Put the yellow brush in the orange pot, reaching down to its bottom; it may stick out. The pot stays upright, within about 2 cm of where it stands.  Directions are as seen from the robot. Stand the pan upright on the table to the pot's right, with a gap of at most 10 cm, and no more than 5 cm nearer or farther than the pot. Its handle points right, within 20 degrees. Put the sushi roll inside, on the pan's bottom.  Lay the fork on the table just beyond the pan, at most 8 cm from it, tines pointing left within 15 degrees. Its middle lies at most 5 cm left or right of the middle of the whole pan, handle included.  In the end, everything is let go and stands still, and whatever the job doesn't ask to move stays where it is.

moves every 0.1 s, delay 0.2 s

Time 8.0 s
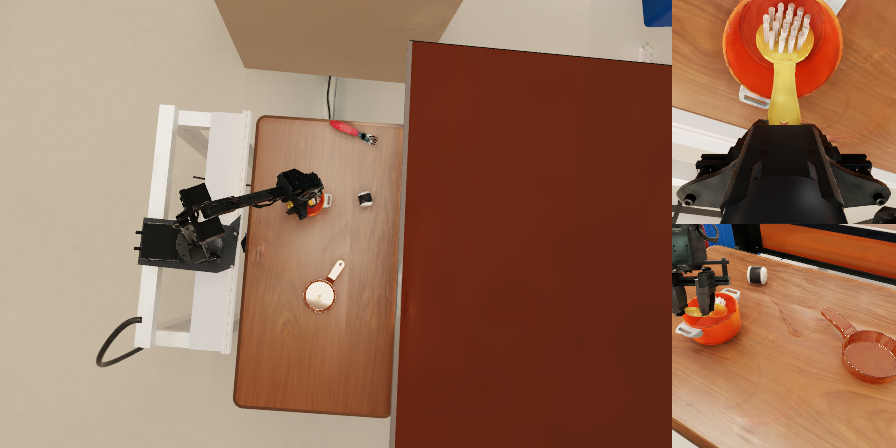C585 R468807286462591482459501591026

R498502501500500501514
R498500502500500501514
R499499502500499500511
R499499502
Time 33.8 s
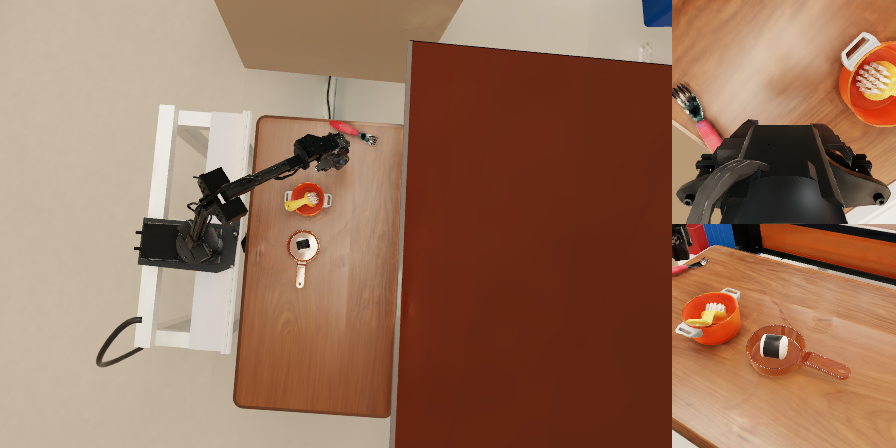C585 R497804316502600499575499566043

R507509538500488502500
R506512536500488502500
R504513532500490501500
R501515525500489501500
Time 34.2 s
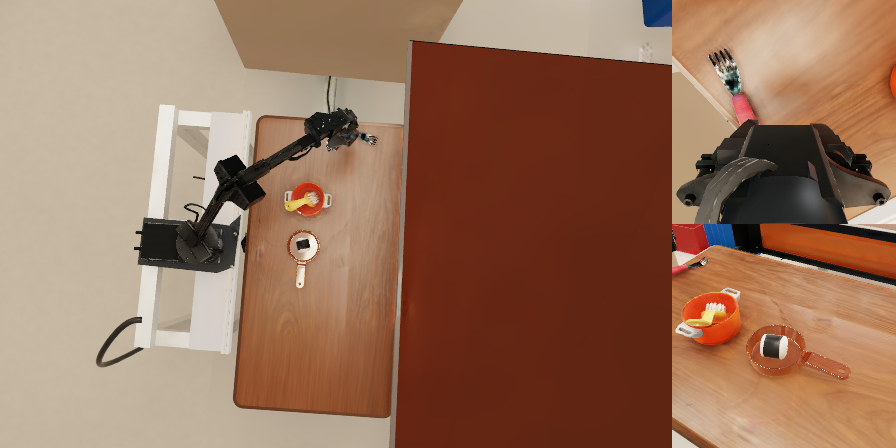C585 R501806328502600499566499575043

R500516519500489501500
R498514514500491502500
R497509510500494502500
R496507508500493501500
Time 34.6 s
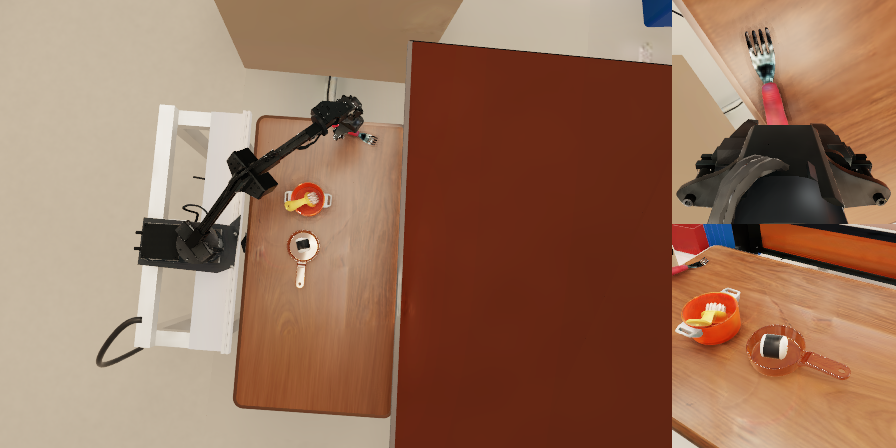C585 R504812336502600499555500584043

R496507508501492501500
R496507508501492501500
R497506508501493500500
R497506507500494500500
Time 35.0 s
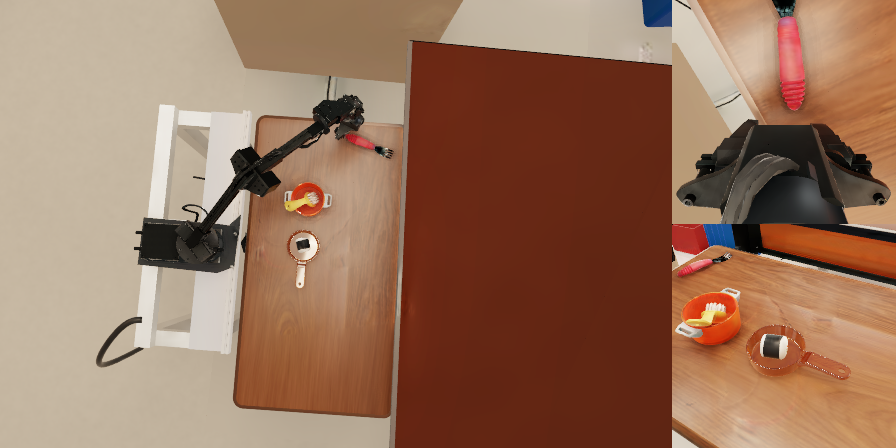C585 R504815337500600498547501588043

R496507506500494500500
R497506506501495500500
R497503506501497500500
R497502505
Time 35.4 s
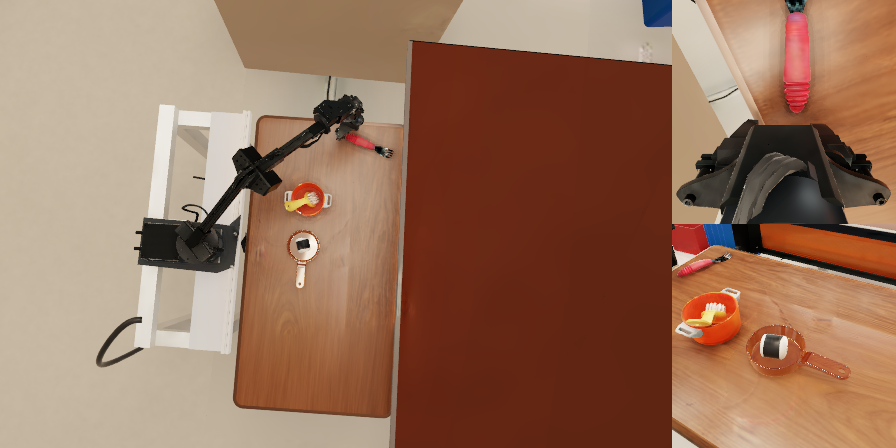C585 R504817338499600498542502591043

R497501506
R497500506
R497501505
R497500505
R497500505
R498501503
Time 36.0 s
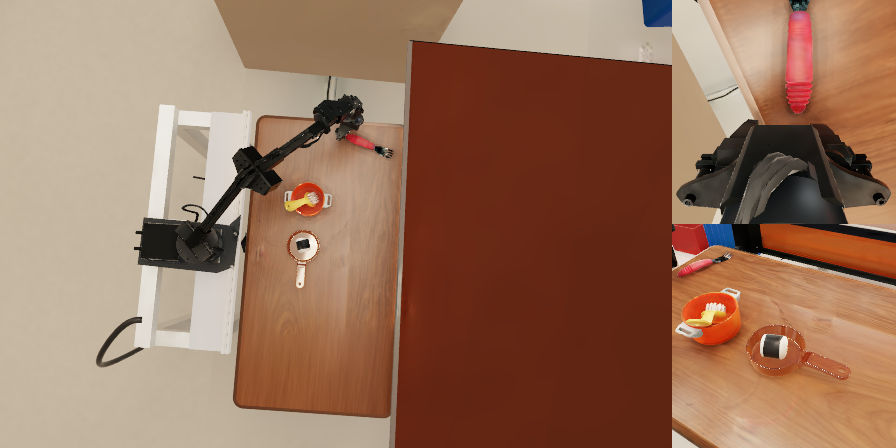C585 R504818338499600498541502591043

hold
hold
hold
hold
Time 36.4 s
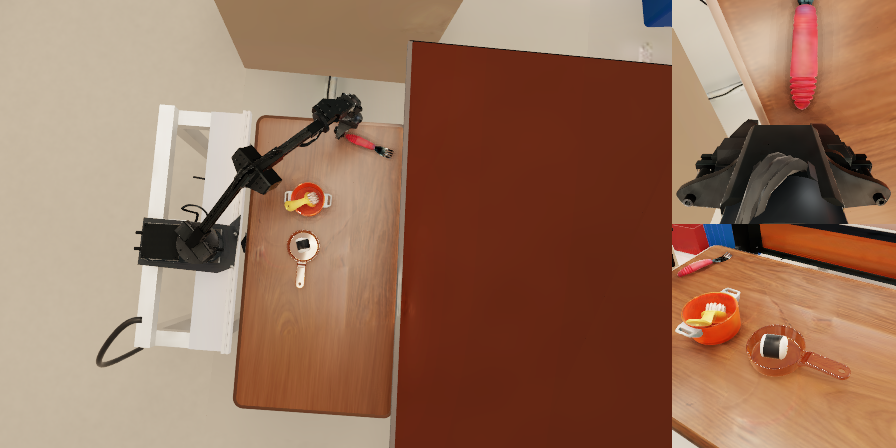C585 R503818339499600498540502592043

hold
R505495495
R510490489
R514492484
R516495481500500500500
R514498480
R510499485
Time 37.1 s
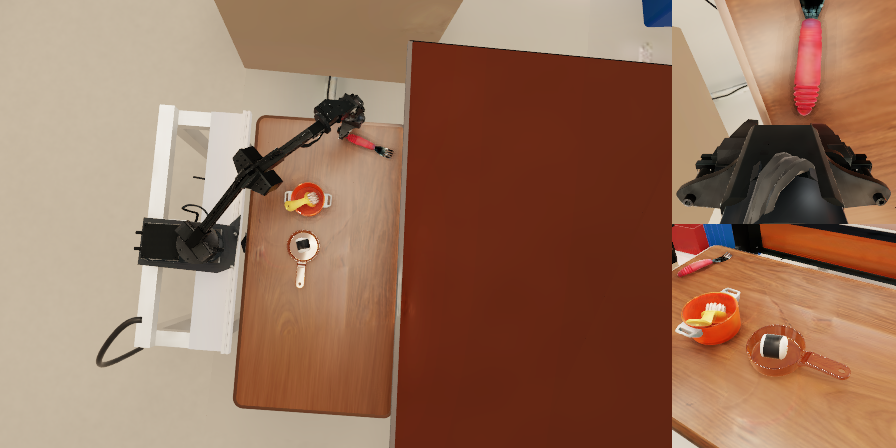C585 R506816338501600500537499593043

R507501488
R506502489
R506502489499500501500
R507502489
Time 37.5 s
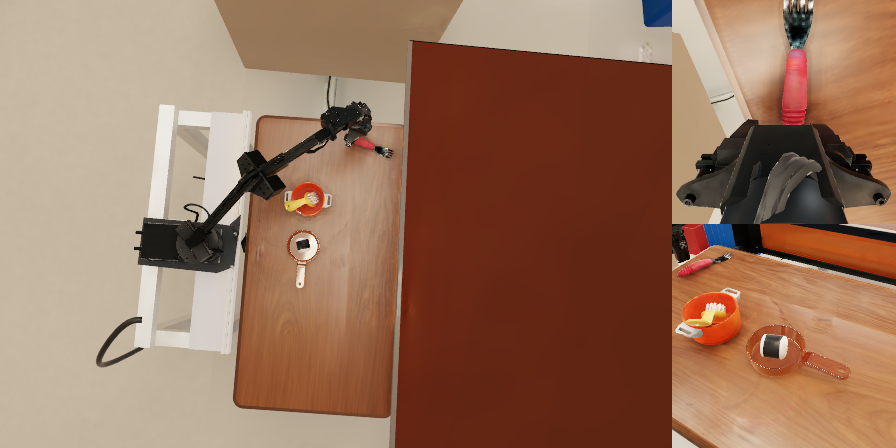C585 R509816334502600500537499593043

R505501491
R504502493
R504504493
R504505493
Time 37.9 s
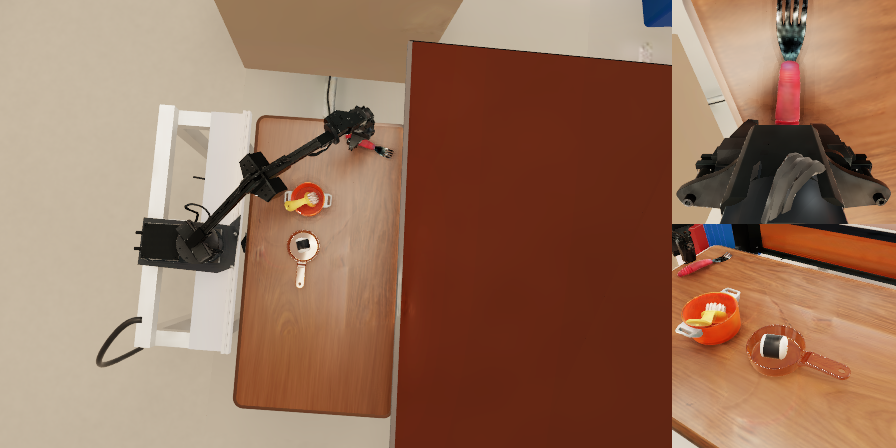C585 R511817332501600500536500593043

R503503493
R502501494
R502499495
R502499495
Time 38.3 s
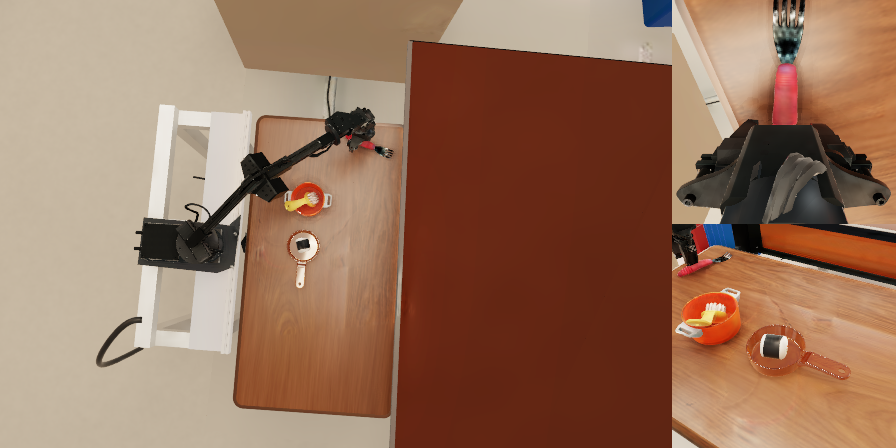C585 R511818331500600499536501593043

R502500495
R502499496
R501499497
hold
hold
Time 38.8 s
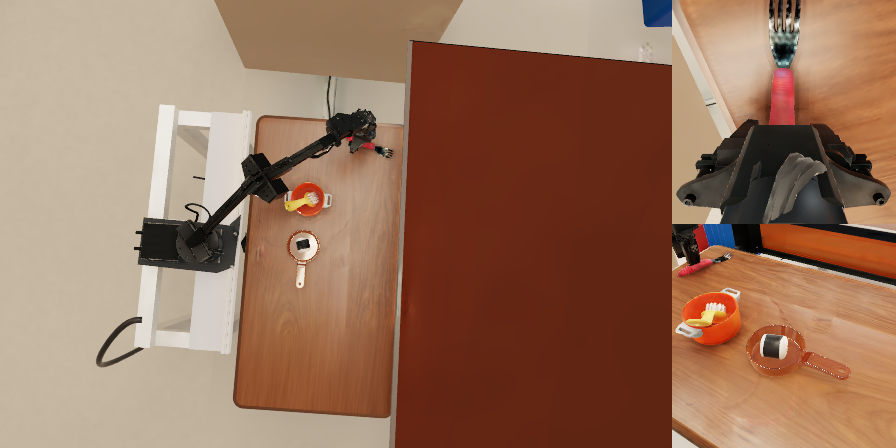C585 R512818330500600499537501593043

hold
R499502501500499500500
R499505502
R499504501
R498506502
R498509502
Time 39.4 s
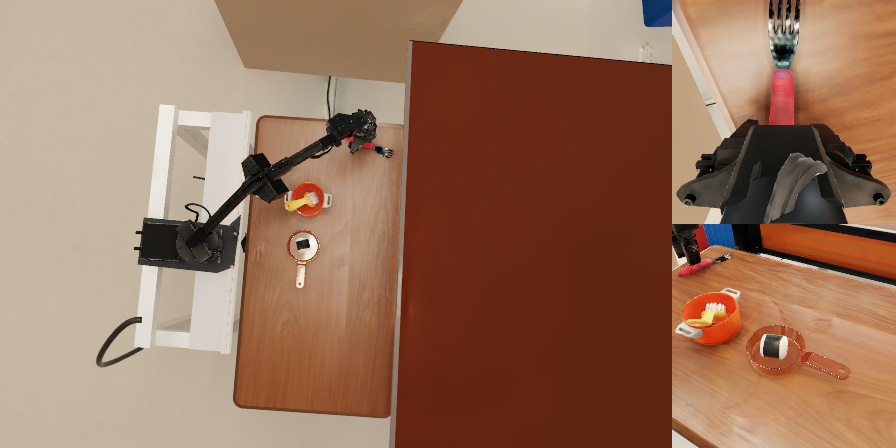C585 R512818330500600499537501593043

R499507502
R498508502
R499509502
R499510501
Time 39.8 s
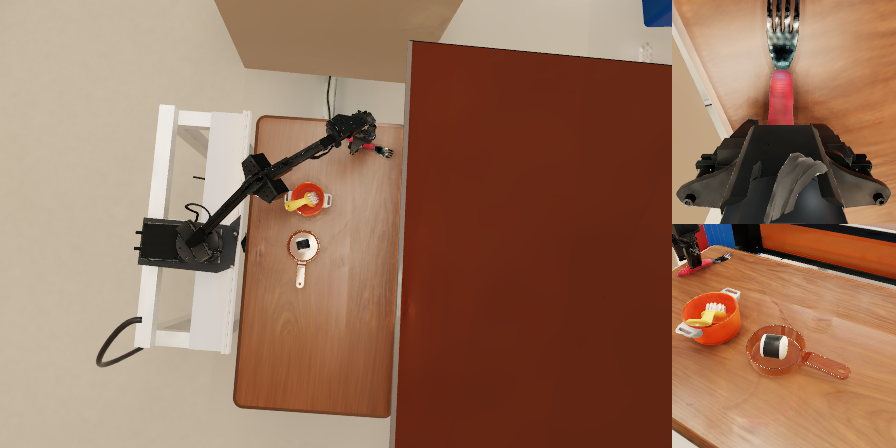C585 R512820330501600499537500593043

R499511501
R499508502
R498505502500499501460
R499503502500499500460
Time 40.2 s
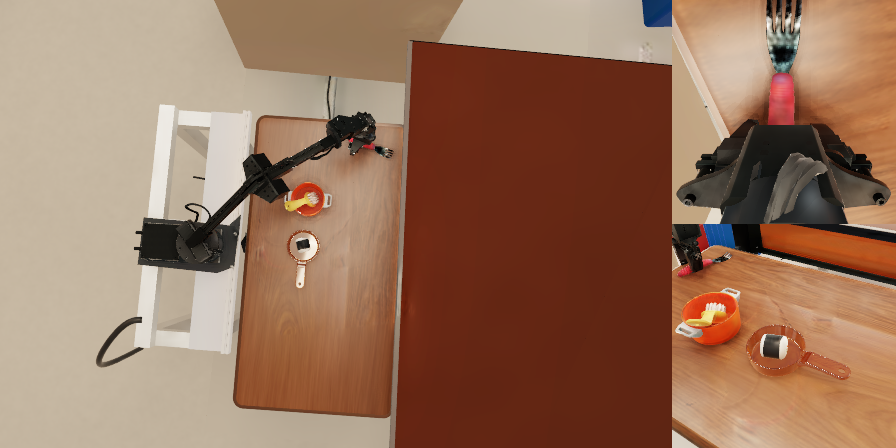C585 R512823330501600499537500593043

R499502502501499500472
R499502502501500500478
R499502502500500500478
R499502502500500500478
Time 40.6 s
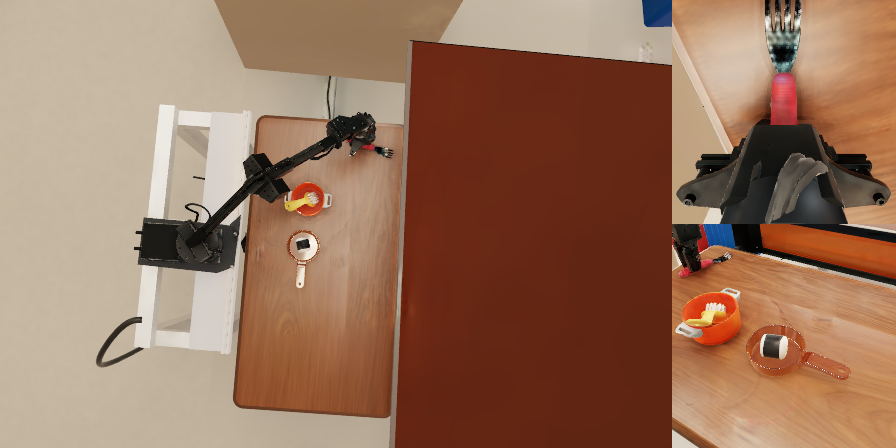C585 R512823330500600499536501593022

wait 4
R500490500
R500481500
R498471495500497500490
R497467489500494501490
R496465481501489500490
R495472471500486500490
R496481464500485500490
R497483463500484498490
